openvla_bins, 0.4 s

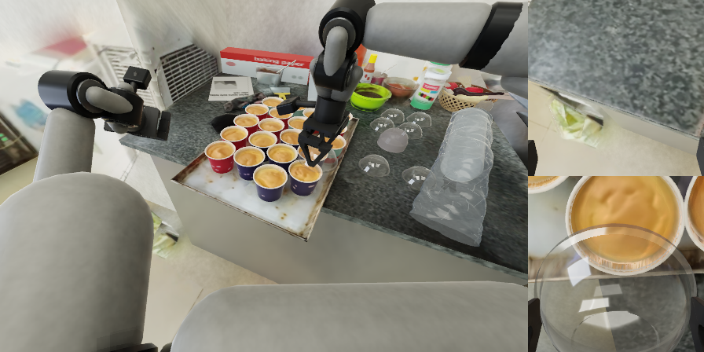R 127 -55 491, -2 72 70, 53 -58 62, 80. L -297 -127 544, -14 -4 99, 98 15 14, 89. Base. Camera 446, 1 -71 -70

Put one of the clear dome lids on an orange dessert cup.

81 130 129 127 128 128 222 128 128 128 128 128 128 252 128 128 128
